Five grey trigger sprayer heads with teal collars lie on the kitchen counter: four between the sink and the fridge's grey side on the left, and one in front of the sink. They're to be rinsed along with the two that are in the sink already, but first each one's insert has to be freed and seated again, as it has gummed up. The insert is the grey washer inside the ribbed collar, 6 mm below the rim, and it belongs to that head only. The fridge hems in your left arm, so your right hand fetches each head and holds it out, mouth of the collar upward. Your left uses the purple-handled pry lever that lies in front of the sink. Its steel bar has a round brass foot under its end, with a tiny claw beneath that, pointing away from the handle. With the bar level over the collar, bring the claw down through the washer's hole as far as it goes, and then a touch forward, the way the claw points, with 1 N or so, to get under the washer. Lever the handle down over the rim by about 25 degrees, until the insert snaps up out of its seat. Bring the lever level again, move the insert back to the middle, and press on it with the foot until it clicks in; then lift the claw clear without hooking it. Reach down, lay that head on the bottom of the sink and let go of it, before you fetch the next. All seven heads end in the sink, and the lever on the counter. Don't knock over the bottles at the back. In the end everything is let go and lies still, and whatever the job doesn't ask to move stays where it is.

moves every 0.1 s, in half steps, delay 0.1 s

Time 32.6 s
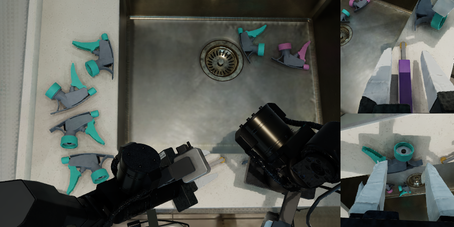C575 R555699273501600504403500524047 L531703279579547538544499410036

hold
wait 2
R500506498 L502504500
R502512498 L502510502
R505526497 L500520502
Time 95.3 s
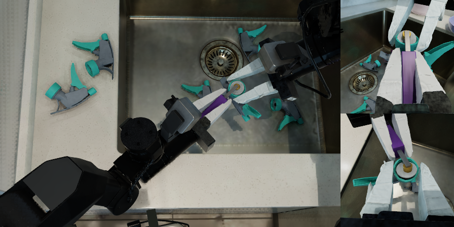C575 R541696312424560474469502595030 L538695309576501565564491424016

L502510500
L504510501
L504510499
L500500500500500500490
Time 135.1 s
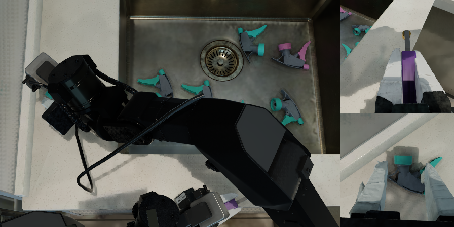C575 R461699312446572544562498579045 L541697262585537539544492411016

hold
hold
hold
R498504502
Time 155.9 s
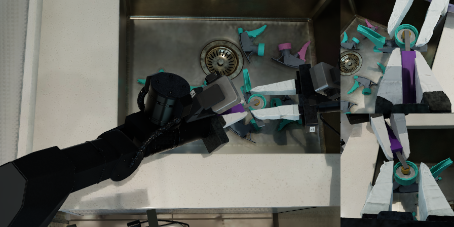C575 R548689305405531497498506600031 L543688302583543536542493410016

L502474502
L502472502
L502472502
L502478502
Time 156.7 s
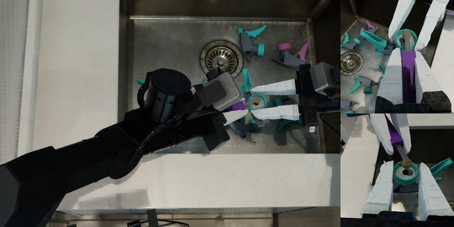C575 R548689305405530497498507600031 L543685302583543536542493410016

L502494500
hold
hold
hold
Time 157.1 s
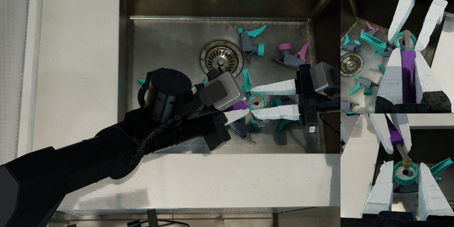C575 R548689305405530497499507600031 L544685302583542536542493410016

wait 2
R500506500 L496496499
R502510500498500500490 L490490498
R504524503489500492490 L495490487502498500490
R505538505483500484490 L498494479
R504546511477500473490 L506520460501498504490
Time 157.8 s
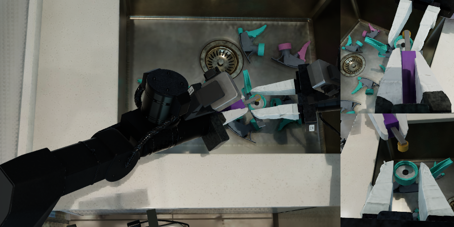C575 R550694306407536495500514599031 L543682301583541538543494410016

R499552514469502463490 L506542452501498506490
R492558519470506457490 L494562440501500506490
R488566520471512451490 L478570438
R479574512472516449490 L468570436501502504490
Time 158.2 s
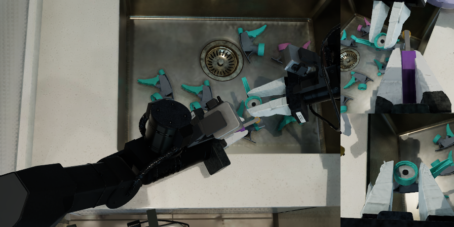C575 R550708310422562489517538591031 L542691291582542540545497411016

R470580506470520447490 L466568436503500505490
R465580501472526447490 L462560439501500506490
R461580500476530448490 L459554440499502506490
R460576496484534448490 L465546462
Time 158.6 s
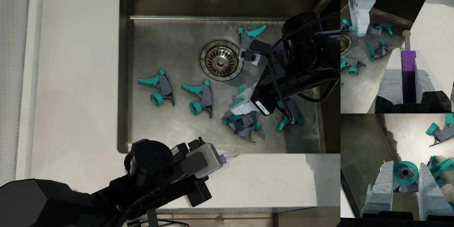C575 R547724312450586488554541574031 L535703279581543540545499411016

R456572495491538447490 L474544476499502504490
R453566490498540451490 L486542491
R451564488504542452490 L492542498
R455566482508542453490 L494534501
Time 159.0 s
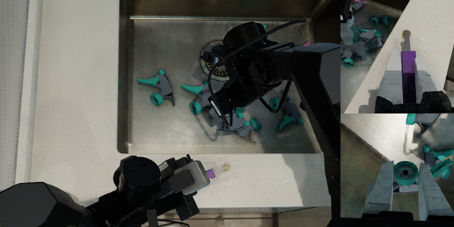C575 R540737313484599499587514547031 L533708276581543539544500410016

R456570476510540451490 L496524499
R460574475514538454490 L496514501
R465580470513534456490 L496512501
R478580469509522467490 L496510501
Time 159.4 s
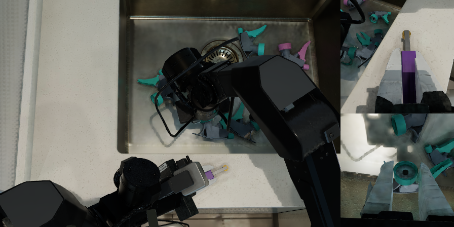C575 R534748311519598511597480514031 L533710276581543539544499410016

R485580472505512477490 L496510501
R496564481501506486490 L496510501
R499550487497498495490 L498508500
R500528492 L498506500
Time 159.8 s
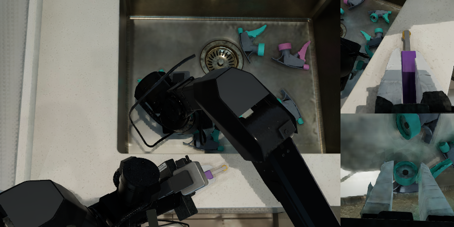C575 R532760308529595512595470508031 L532711276581544539544500410016

R499514496
R498506498
hold
hold
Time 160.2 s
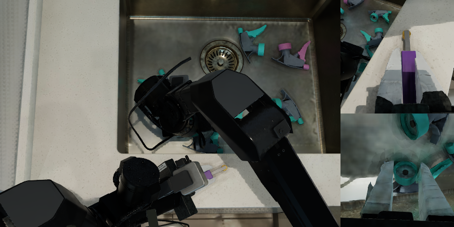C575 R532762308529595512595470509031 L532710276581544539544500410016

hold
R498500500500500500516 L500502500500500502521
R500500500500500500516 L500502500500500502521
R500494500500500500512 L500494500500500500515
R498488500 L500486502
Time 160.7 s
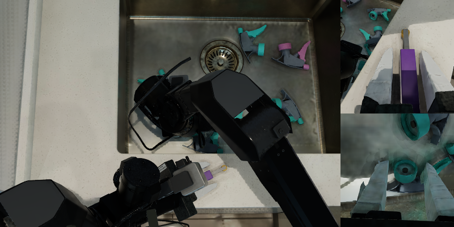C575 R532762308529595512595470509045 L532711276581545539544499410036

R492466498 L502470502
R489448496 L502452502
R484418501 L502438502
R487396503 L506430501
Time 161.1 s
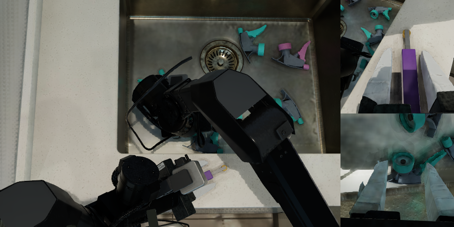C575 R532755306530595510595469510045 L531707276580546539544500410036

R488394508 L506446501
R490400510 L506460501
R494408509 L504474499
R495434505 L504480499
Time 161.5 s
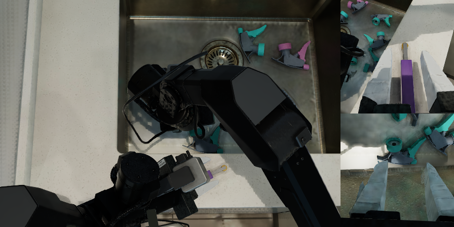C575 R531737306530595510595469510045 L531701276580546539544500410036

R495436505 L504482501
R498428502 L504484501
R497416504 L504486499
R495434505 L504486501
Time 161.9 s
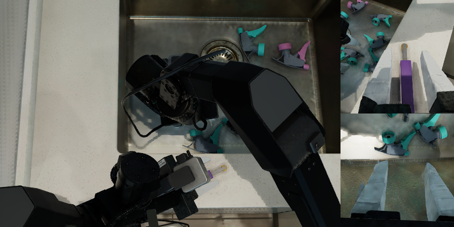C575 R531725307530595510595469510045 L531700276580546539544500410036

R495440503 L504488501
R498444500 L502494500
R498446502
R497454504
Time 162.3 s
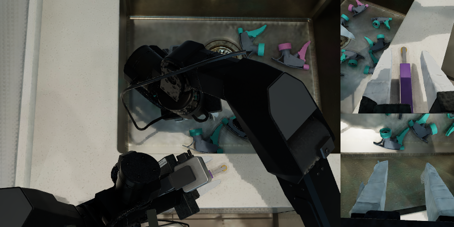C575 R530715307529595511595470509045 L532699276580545539544500410036

R500462502
R500472500
R500476500
R498478500
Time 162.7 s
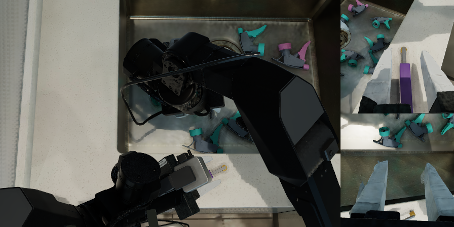C575 R530710307529595511595470509045 L532699276580545539544500410036

R498478500
R498480500
R500480500
R500482500
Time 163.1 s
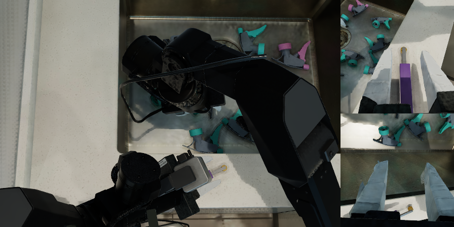C575 R530707307529595511595470509045 L532699276580545539544500410036

R500488500
R500492500
R500494498
R500494498
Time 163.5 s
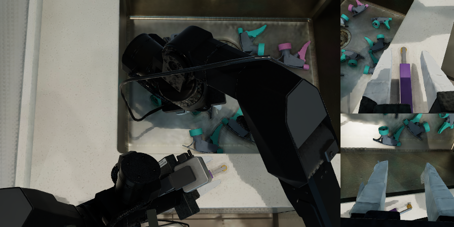C575 R530706307529595511595470509045 L532699276580545539544500410036

R500494498
R500496498
hold
hold
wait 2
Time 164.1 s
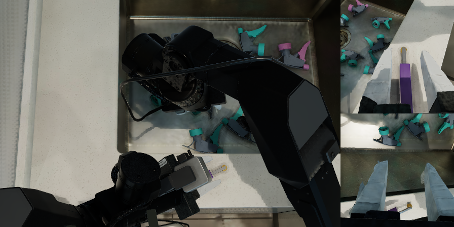C575 R530706307528595512595470509045 L532699276580545539544500410036

hold
hold
hold
hold
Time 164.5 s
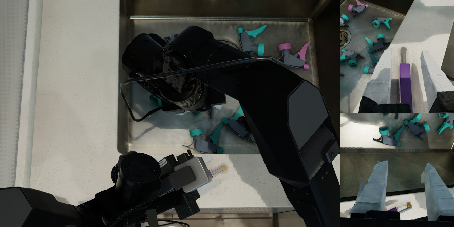C575 R530706307529595512595470509045 L532699276580545539544500410036

hold
hold
hold
hold
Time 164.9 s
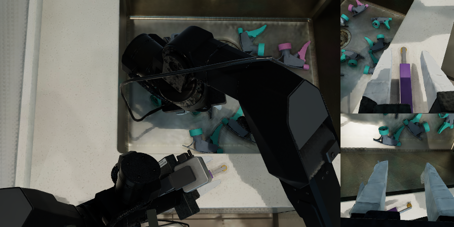C575 R530706307529595512595470509045 L532699276580545539544500410036

hold
hold
hold
hold
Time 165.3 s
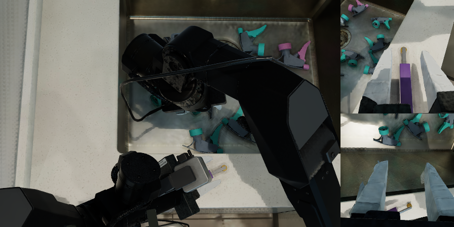C575 R530706307529595512595470509045 L532699276580545539544500410036

done
